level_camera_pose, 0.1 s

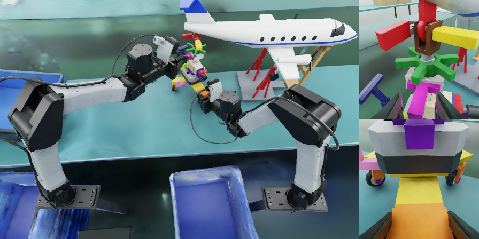R 98 653 504, -47 27 84, 87 0 49, 50. L 2 481 541, 71 14 69, 70 0 -72, 32. Camera 714, -1 87 49, 100 1 0
R525663376453527584587500549050 L501620385571514569570500428032

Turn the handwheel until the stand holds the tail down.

R525663376453527584587500548038 L501618387577512562563501422032
